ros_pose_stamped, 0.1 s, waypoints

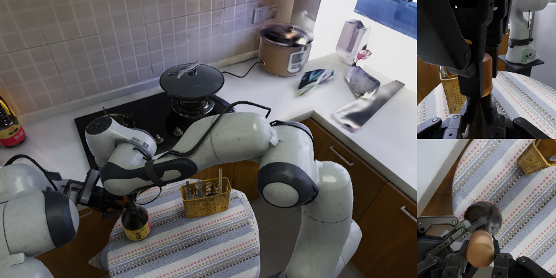R 427 129 270, 0 -1 -100, -73 -69 1, 34. L 429 125 210, -39 -86 -34, -91 41 -1, 32. Camera -168 61 1145, 63 -24 -74, -36 -93 0
right_pose: {position: {x: 0.4268, y: 0.1290, z: 0.2698}, orientation: {x: 0.918, y: -0.397, z: 0.003, w: 0.006}}
right_gripper: {position: 0.0340}
left_pose: {position: {x: 0.4287, y: 0.1245, z: 0.2104}, orientation: {x: 0.441, y: -0.689, z: 0.313, w: 0.482}}
left_gripper: {position: 0.0316}

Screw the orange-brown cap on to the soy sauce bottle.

right_pose: {position: {x: 0.4246, y: 0.1276, z: 0.2716}, orientation: {x: 0.879, y: -0.477, z: -0.001, w: 0.002}}
right_gripper: {position: 0.0000}
left_pose: {position: {x: 0.4281, y: 0.1246, z: 0.2068}, orientation: {x: 0.441, y: -0.691, z: 0.308, w: 0.483}}
left_gripper: {position: 0.0000}
